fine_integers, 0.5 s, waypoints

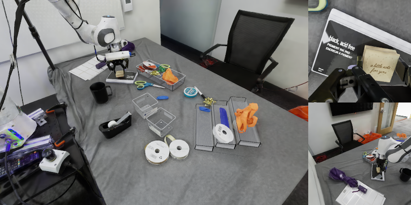R 577 183 49, -2 1 -100, -93 37 2, 55. Camera 266 -730 624, 39 63 -68, 82 -57 -5
57737,18326,4929,17529,-25872,-296,5484

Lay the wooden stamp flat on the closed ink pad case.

59167,18829,4079,17816,-25867,-49,1475
